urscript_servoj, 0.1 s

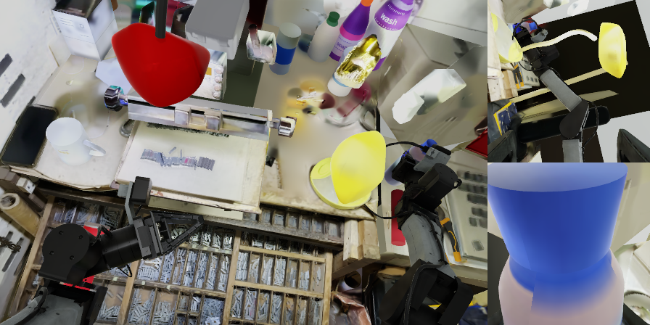R joints -13 172 140 14 -6 -1, 733 -393 6, 94 -13 -31, -14 -99 -2, 50. L joints 4 81 15 69 58 -81, 306 109 198, 59 -81 3, -19 -10 98, 68. Camera 143 50 732, 50 2 -87, 26 -96 13
servoj([-0.2355, 3.0095, 2.4494, 0.2445, -0.1025, -0.0138]) # right
rq_move(125) # right
servoj([0.0778, 1.4060, 0.2619, 1.2086, 1.0100, -1.4064]) # left
rq_move(79) # left

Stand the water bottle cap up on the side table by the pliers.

servoj([-0.2401, 3.0172, 2.4851, 0.2549, -0.0811, -0.0128]) # right
rq_move(231) # right
rq_move(77) # left
